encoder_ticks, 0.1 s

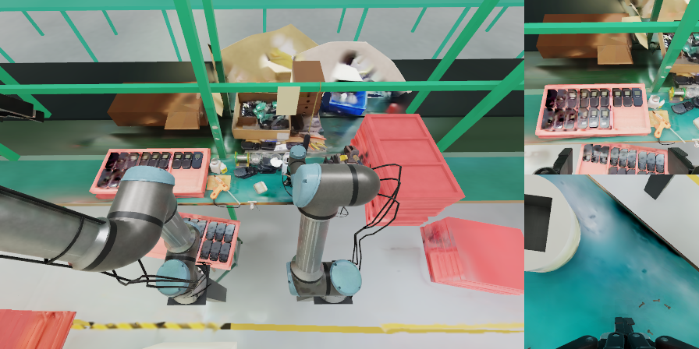R joints 90 -64 118 -144 -90 -40, 519 -180 28, 0 0 -100, -64 77 0, 2. L joints -1 -85 -28 -156 60 -90, 270 525 785, 49 0 -87, -1 -100 -1, 88. Camera -101 -16 1126, 53 0 -85, -1 -100 -1
3070,1321,3388,410,1024,1592,2,2040,1078,1735,268,2734,1021,88

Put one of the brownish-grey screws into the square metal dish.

3072,1319,3386,413,1024,1593,0,2040,1078,1735,268,2734,1021,88
